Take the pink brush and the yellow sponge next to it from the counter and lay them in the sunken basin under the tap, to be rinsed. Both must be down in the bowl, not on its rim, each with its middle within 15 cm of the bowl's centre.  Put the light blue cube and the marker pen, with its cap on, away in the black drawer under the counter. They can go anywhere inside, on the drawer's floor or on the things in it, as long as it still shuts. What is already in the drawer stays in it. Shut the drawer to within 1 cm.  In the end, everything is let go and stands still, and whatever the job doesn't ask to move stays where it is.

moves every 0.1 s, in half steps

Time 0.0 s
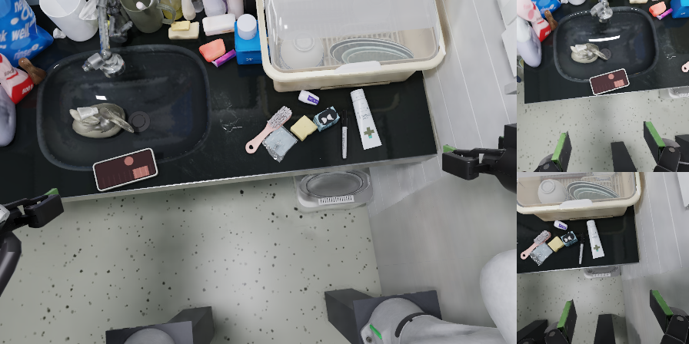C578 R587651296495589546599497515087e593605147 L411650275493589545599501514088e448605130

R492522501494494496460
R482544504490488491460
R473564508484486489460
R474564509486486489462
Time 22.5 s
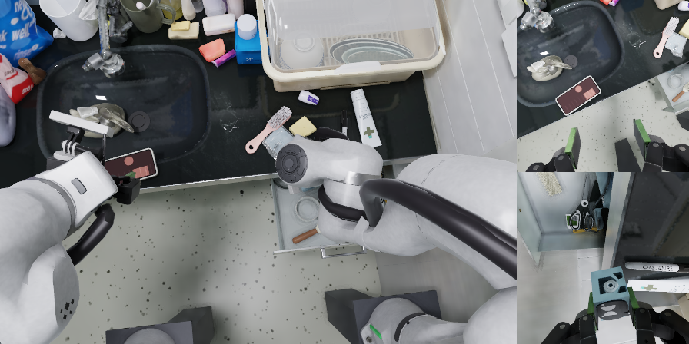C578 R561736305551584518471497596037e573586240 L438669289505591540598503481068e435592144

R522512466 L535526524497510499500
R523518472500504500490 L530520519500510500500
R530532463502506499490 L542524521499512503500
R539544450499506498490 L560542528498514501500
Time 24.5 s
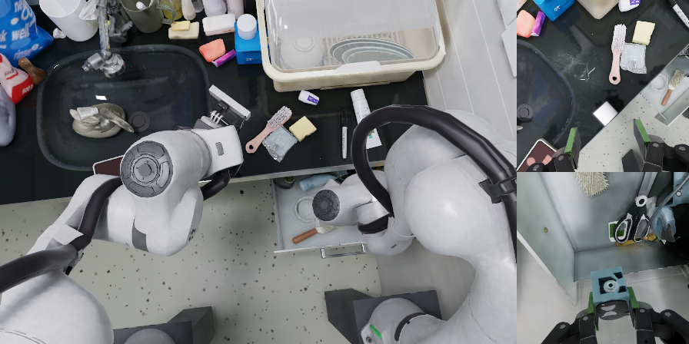C578 R585779282554584505490501599037e571610271 L482699309515593534585505448068e439578195

R517550499498508501490 L538530521
R513540505501510502490 L527518517500504500500
R517546499501514502490 L532518514500506500500
R529572496497518503490 L546532519498508501500
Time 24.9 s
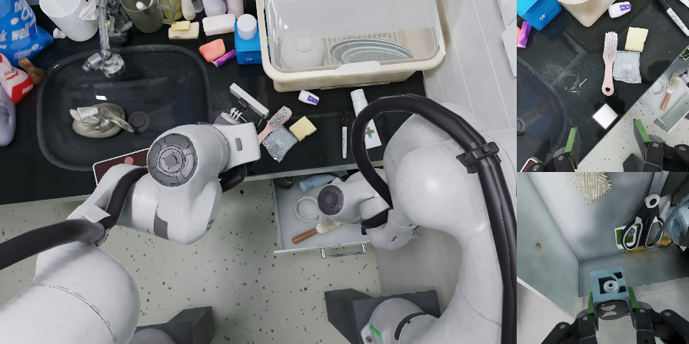C578 R589790281553585499499502600037e573620278 L490704313517593533583504445068e443579204

R518552501497510503490 L530524518
R516542506499510503490 L522516514500502500500
R519546503501518502490 L527514512502504499500
R523560503499520503490 L534522513
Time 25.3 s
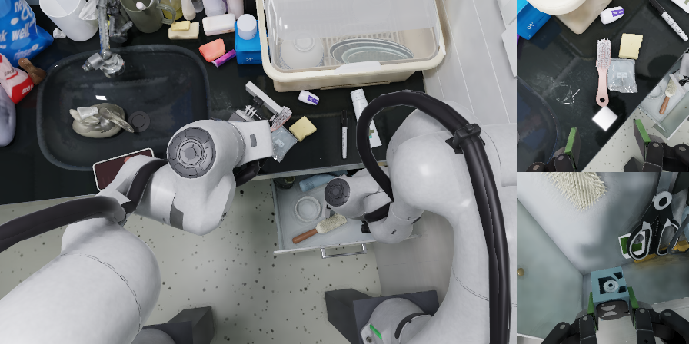C578 R593800281551586492510503599037e576630283 L496709315518593532581504442068e446581211

R519554503496508502490 L539528520500506500500
R510538502 L540528522500508500500
R509544500 L547532523500508500500
R514558498 L545534522500506500500
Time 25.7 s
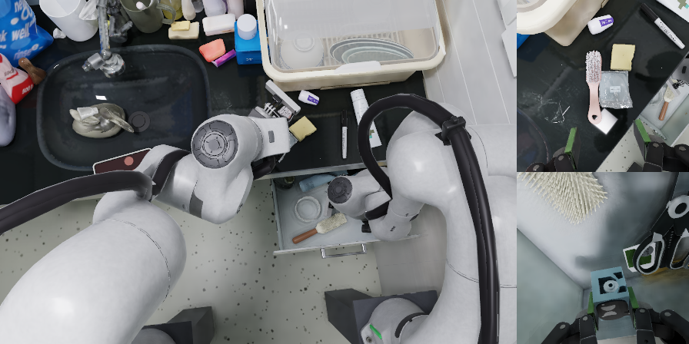C578 R596810281550586490512505599037e578640286 L505715319520593531578504438068e451585221

R513550501 L545532522500506500500
R508534503 L543528523500506500500
R504516505 L545530524500508500500
R505510502 L545530524500508500500
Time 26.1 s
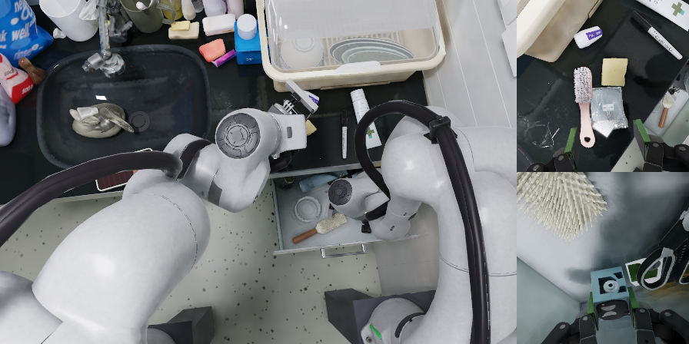C578 R598816281550586490512504599037e578647288 L514721323521593530575504434068e455590229

R502506499503500501515 L542528521500506500500
R501504502503500501515 L537528519501506502500
R501500502500500500515 L531522517
R500498500500500500508 L529520516500504500500
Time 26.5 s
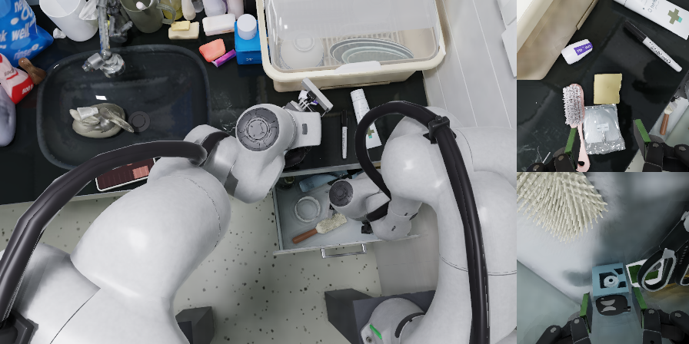C578 R598817281550586491512504599052e578647288 L522727327522593529572504431068e460595235

R496482502 L524518514
R495468502 L521516513500504500500
R490452502 L520514511
R489454500 L519510509500504500500
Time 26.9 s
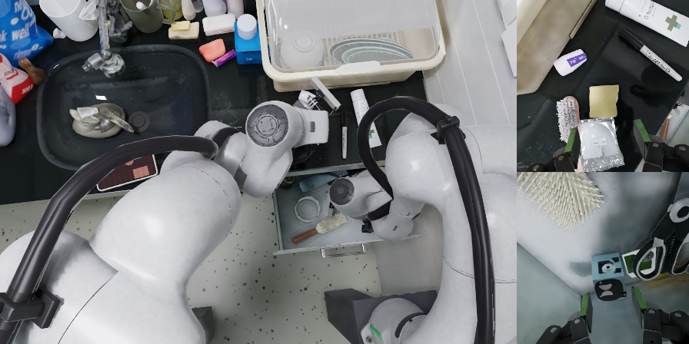C578 R596810281549586491512503599052e578641287 L526730329523593528571504429068e462599238

R491462500 L512510508
R496478500 L505506507
R497482499
R497482499
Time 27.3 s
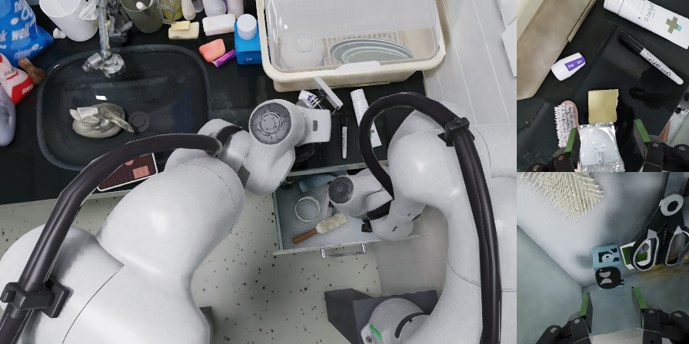C578 R595806282550586491512503599052e578636285 L527731330523593528570504429068e463600239

R496478500
R497482499
R497486499
R497484499
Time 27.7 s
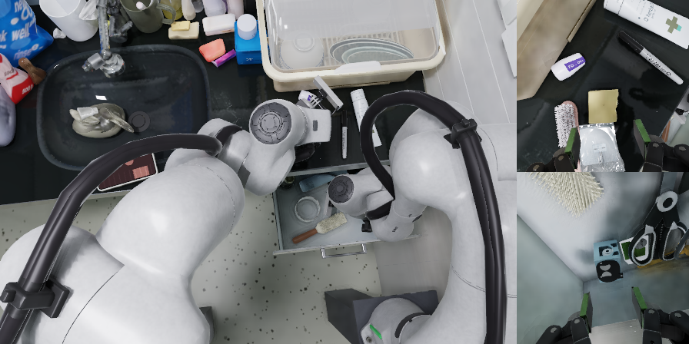C578 R594802282550586491512503599052e578633284 L527731330523593528570504429068e463600239

R496482502
R498488501
R500496500
hold
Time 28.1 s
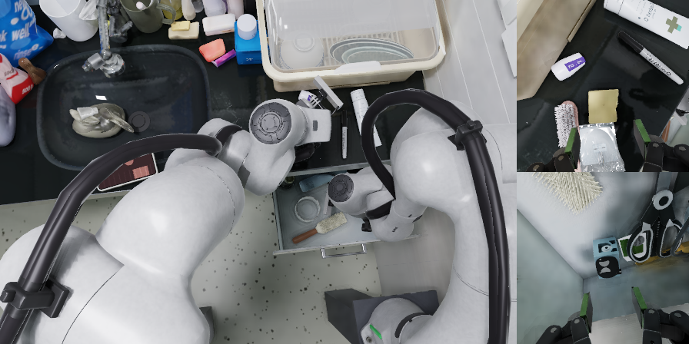C578 R594800282550586491512503599052e578631284 L527731330523593528570504429068e463600240

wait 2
L502514505500508500500
L504528509501514502500
L510550517500512500500
L516558521500510500500
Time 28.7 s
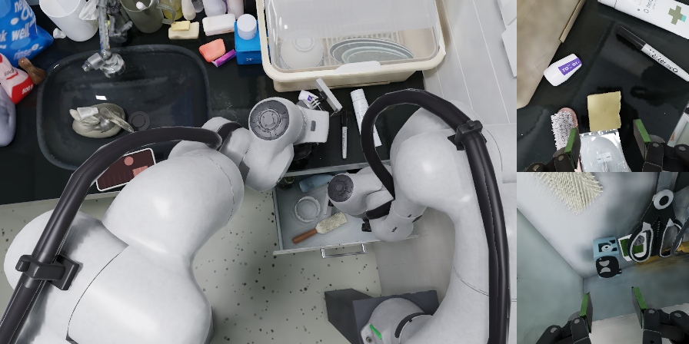C578 R594800282550586491512503599052e578631284 L528738332525593526564504424068e463604244

L516546517502506499500
L508528514
L504510505
L503508503
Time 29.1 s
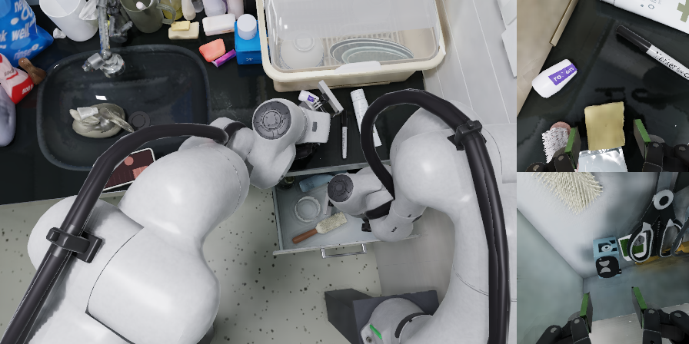C578 R594800282550586491512503599052e578631284 L530744333525593526563504422068e464610248

L502510504500500500460
L502510504500500500460
L501504502500500500460
L501500502500500500460
